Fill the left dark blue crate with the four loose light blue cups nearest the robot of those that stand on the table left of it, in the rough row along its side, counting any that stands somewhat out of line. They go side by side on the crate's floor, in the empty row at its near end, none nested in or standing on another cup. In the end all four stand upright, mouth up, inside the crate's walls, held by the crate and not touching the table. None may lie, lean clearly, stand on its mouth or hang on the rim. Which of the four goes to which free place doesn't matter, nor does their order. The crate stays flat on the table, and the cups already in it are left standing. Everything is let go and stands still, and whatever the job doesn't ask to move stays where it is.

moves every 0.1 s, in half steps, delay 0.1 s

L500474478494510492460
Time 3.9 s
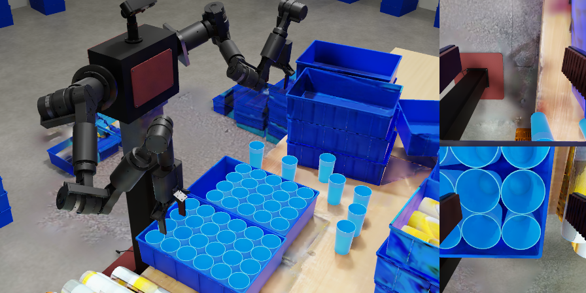C534 R463771536502600499446501416087e410740528 L557759743498600505582505443087e528726696

L499446455490522481460
L498434446487524477460
L497434445487524477460e461432466
L498434446486524478471e457432468
L497434445485524477485
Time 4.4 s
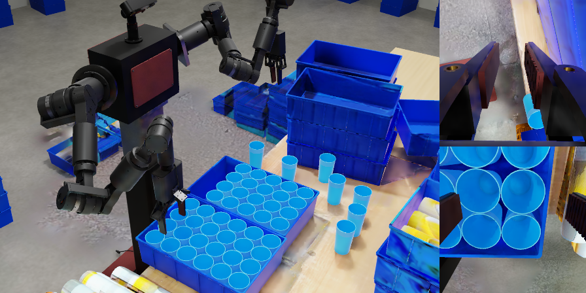C534 R463771536502600499446501416087e410740528 L557747733512599496571489430024e524716691

L497434445485522477500
L495434446487524477500
L496434447487526477500
L496434447487526477500
L496432447486524478500
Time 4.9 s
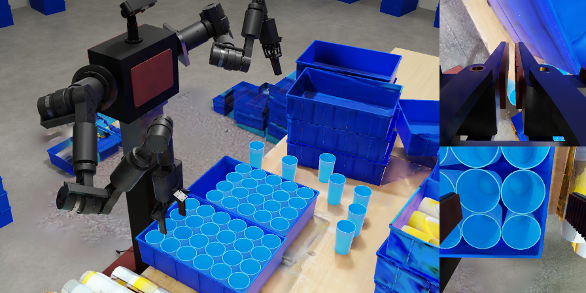C534 R463771536502600499446501416087e410740528 L556729718531592478546465418005e515701686

L495432446486524478500
L496434447487524477500
L497434449487524477500
L497460471491514487500
L499488491498504497500
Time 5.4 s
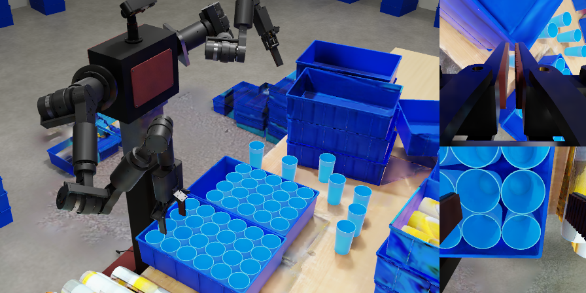C534 R463771536502600499446501416087e410740528 L555713705541582460520449417005e511692685

hold
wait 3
L501498502e500500500
L507496500501500497500e503502501
L515496497498498494500e506508501
L522494497499500491500e511512502
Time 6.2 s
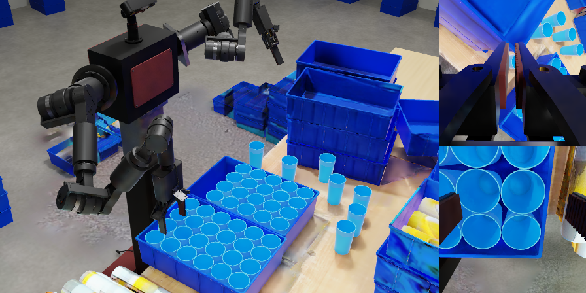C534 R463771536502600499446501416087e410740528 L556711704542581459518448417005e511692685

L528490496501500490500e514514503
L534488494500498488500e517518503
L539486494500500486500e518522505
L542484491502500484500e520524506
L544482487502502484500e524528508
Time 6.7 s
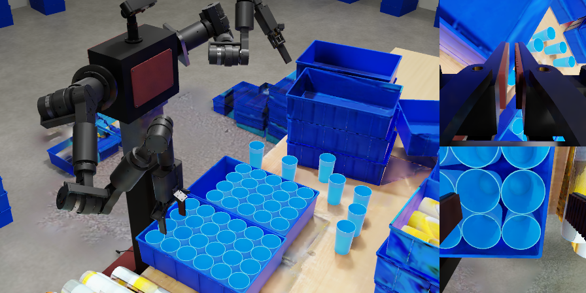C534 R463771536502600499446501416087e410740528 L564708702551575458513445417005e515697686

L545480485502504482500e525530510
L543478481502504482500e527534511
L540478476502506482500e526536514
L539478472504508481500e526540514
L533480466504510481500e527542516
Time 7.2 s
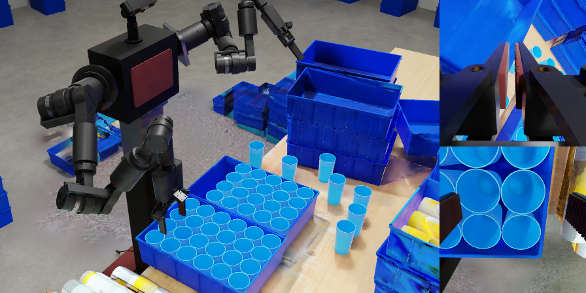C534 R463771536502600499446501416087e410740528 L576702696561566457501445417005e521705689

L527486461507512481500e528544520
L520492458508512483500e527546523
L511498452509514485500e527546523
L504506447511518488500e526544526
L495516446512520490500e526544528
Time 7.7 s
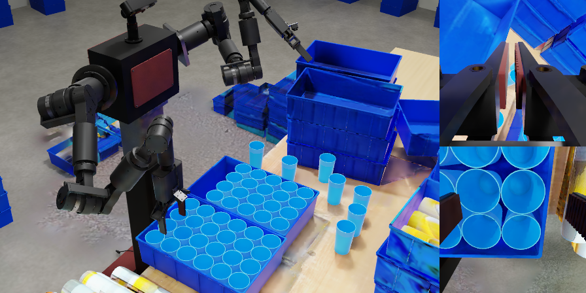C534 R463771536502600499446501416087e410740528 L580699684565559452483450415005e528717694

L487526444513520491500e524546530
L479540442516522495500e524546532
L471554445518522498500e522546533
L465564451522522500500e520544534
L457576457523522502500e519542536
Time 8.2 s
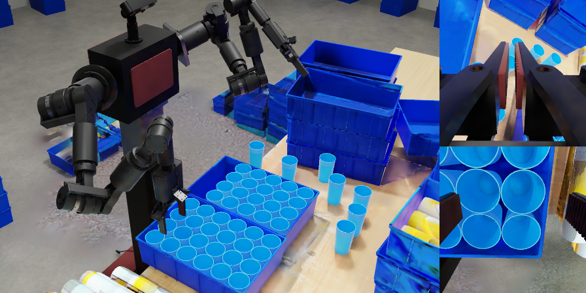C534 R463771536502600499446501416087e410740528 L574709669558562448465461415005e534729702

L452586464522522505500e515544538
L447594475524522508500e514542536
L445600486527520511500e513538537
L442602495527518511500e513536537
L440604506527516511500e510536537
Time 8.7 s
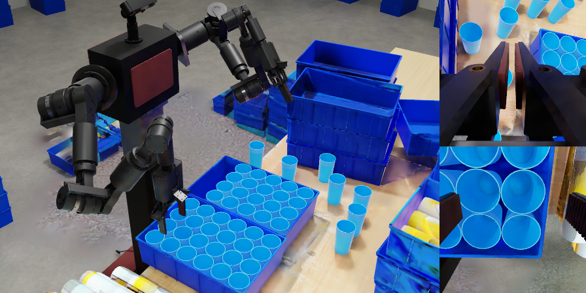C534 R463771536502600499446501416087e410740528 L560733661543577453451476416005e537739712

L439604516528516513500e507534536
L440600525528514513500e507530536
L444592532526512514500e508526533
L448584537525510512500e504524531
L450576540524508511500e504522528
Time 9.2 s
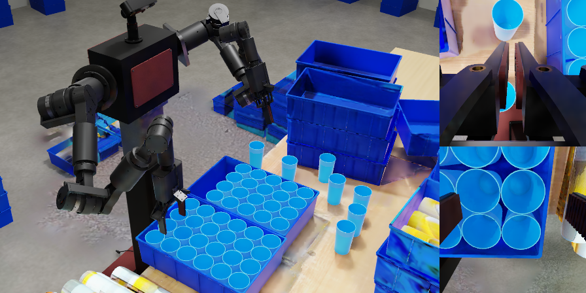C534 R463771536502600499446501416087e410740528 L544758667528591469443489418005e539747721

L455568541522508512500e503518527
L462558540518506510500e503516522
L468546535517504508500e500514519
L475536528513504506500e502508513
L483524521508502504500e502506511
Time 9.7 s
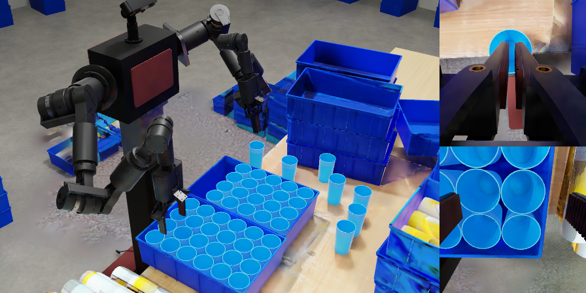C534 R463771536502600499446501416087e410740528 L533774676518597484440498420005e540752726

L490514514507502503500e502504506
L496504505e500500500
hold
hold
hold
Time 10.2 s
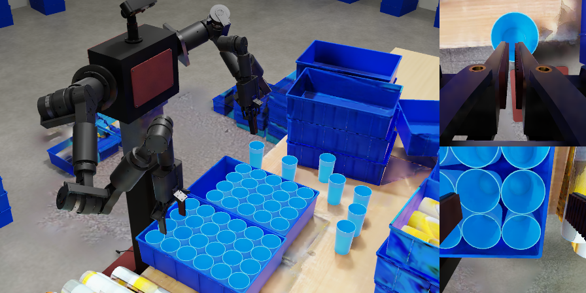C534 R463771536502600499446501416087e410740528 L531777679516598488439500421005e540754729

hold
L502524492498498501500e497514517
L510578479e486544552
L522618478499500498500e478562579
L522602490e480550568
L511548502e490522533
L502512503
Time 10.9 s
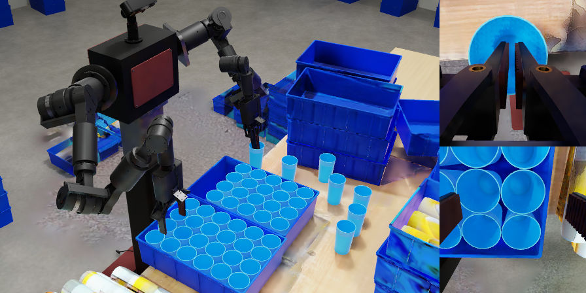C534 R463771536502600499446501416087e410740528 L534795675516598487439499421005e536762740

hold
hold
hold
L500498500499500498527
L500498500499500498527
L500500500500500500518
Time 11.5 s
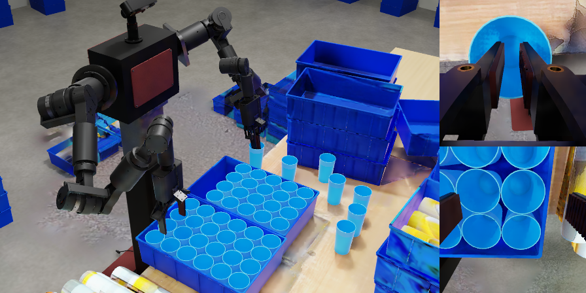C534 R463771536502600499446501416087e410740528 L534796675516598487439500421020e536763741

L500500500500500500506
L500500500500500500506
L500500500500500500506
L500492500500500500506
L500486500500500500506
L500458500500500500506
L500432500500500500506
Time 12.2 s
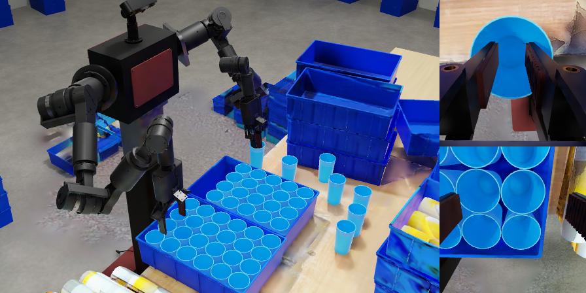C534 R463771536502600499446501416087e410740528 L535795675517598487439500420026e536762740

L498404494499502498506
L497388495499502498506
L497386495498502501506e527422425
Re500500500 L498434494498502501506e537440466
Re500500500 L505478497499502498507e529472497
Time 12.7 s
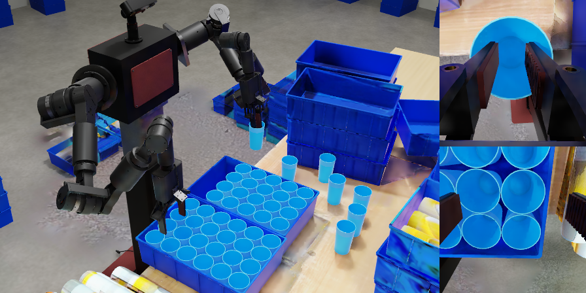C534 R463771536502600499446501416087e410740528 L534770675517598487439500421025e539749722

L500452500500500500507
L500454500500500500507
L499482496499502498507e509482492
L500500500500500500507e509494503
L501500502500500500507
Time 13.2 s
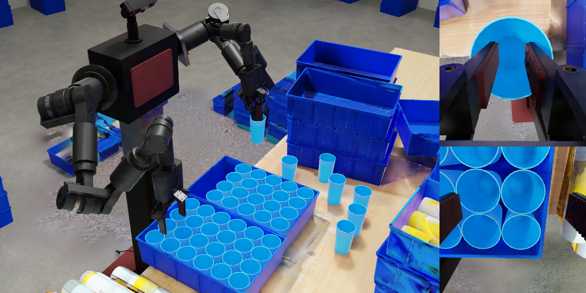C534 R463771536502600499446501416087e410740528 L535763675517598487439500421025e543742719

L500500500500500500507
L499500498500500500507
L492500491500504500507e499496496
L475498469503518501507e497484485
L449498440507534503507e494468468
L423496416508544504507e487454456
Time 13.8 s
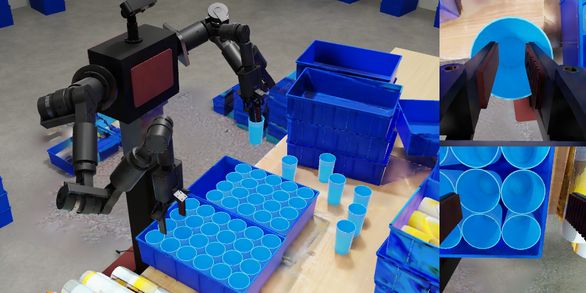C534 R463771536502600499446501416087e410740528 L533763672516598487435501424025e543741718

L402498402509552503507e481440446
L388500396509558503507e475428440
L384500392508558504507e468420440
L384500392506554506507e461414442
L391500392503550505507e458410447
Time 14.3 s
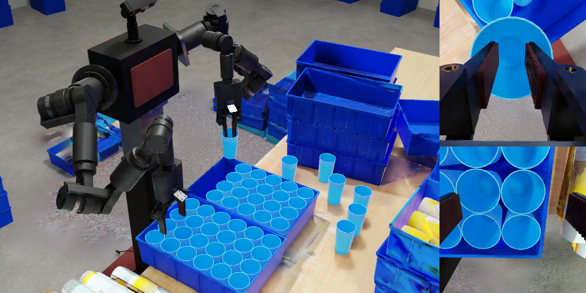C534 R463771536502600499446501416087e410740528 L503763644504599490404501472025e536722703

L405498392499544506507e453410454
L422492393493536504507e451414463
L438486395489528502507e450420468
L456480400488522500507e452430474
L472476413487516499507e457442483
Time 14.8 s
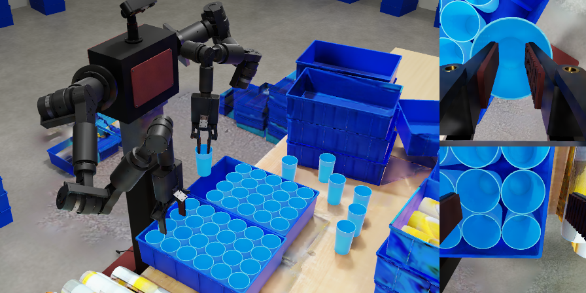C534 R463771536502600499446501416087e410740528 L481762616496599485401497510025e525702692

L482478433487510499507e470458491
L491486458492506498507e482476495
L499494484497502499507e493490497
L501498497500500500507
L500500500500500500507
